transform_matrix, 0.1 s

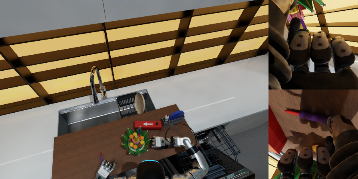R 249 -76 49, 7 12 -99, 2 -99 -12, 25, tips 13 -87 144, 10 -124 142, 12 -90 92, 28 -90 92, 44 -95 87. L 120 196 126, 73 -33 -60, 38 -53 76, 22, tips -7 96 134, -8 130 134, 0 97 84, 14 99 85, 28 102 82. Camera -56 61 1038, 63 1 -78, 1 -100 -1
right matrix: 0.997 0.025 0.072 0.249 0.016 -0.993 0.120 -0.076 0.075 -0.118 -0.990 0.049; gripper: 0.025; thumb: 0.013 -0.087 0.144; index: 0.010 -0.124 0.142; middle: 0.012 -0.090 0.092; ring: 0.028 -0.090 0.092; little: 0.044 -0.095 0.087
left matrix: 0.570 0.379 0.729 0.120 0.779 -0.532 -0.332 0.196 0.262 0.757 -0.598 0.126; gripper: 0.022; thumb: -0.007 0.096 0.134; index: -0.008 0.130 0.134; middle: 0.000 0.097 0.084; ring: 0.014 0.099 0.085; little: 0.028 0.102 0.082

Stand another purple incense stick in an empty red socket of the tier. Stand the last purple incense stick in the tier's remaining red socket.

right matrix: 0.997 0.023 0.073 0.249 0.014 -0.993 0.121 -0.076 0.075 -0.119 -0.990 0.049; gripper: 0.029; index: 0.010 -0.123 0.142
left matrix: 0.648 0.473 0.597 0.119 0.724 -0.626 -0.290 0.213 0.237 0.621 -0.748 0.111; gripper: 0.026; thumb: -0.007 0.097 0.134; index: -0.008 0.129 0.134
